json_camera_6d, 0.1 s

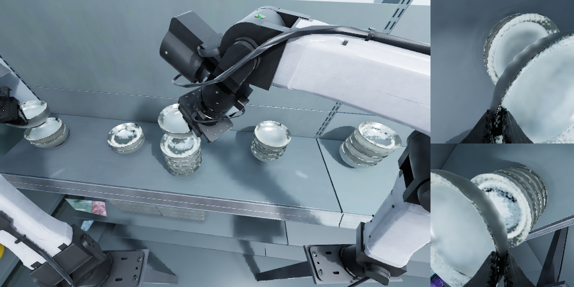R -47 -33 406, -36 29 89, 60 80 -2, 8. L -576 -66 510, -17 40 90, -39 -87 31, 10. Camera 527, 2 -64 -77
{"right": {"position": [-0.047, -0.033, 0.406], "rotation": [0.714, -0.524, 0.464, 0.601, 0.799, -0.022], "gripper": 0.008}, "left": {"position": [-0.576, -0.066, 0.510], "rotation": [-0.905, 0.303, -0.299, -0.393, -0.866, 0.310], "gripper": 0.010}}

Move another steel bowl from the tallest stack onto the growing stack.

{"right": {"position": [-0.057, -0.027, 0.412], "rotation": [0.707, -0.538, 0.460, 0.610, 0.792, -0.012], "gripper": 0.000}, "left": {"position": [-0.586, -0.070, 0.526], "rotation": [-0.898, 0.333, -0.288, -0.409, -0.874, 0.263], "gripper": 0.000}}
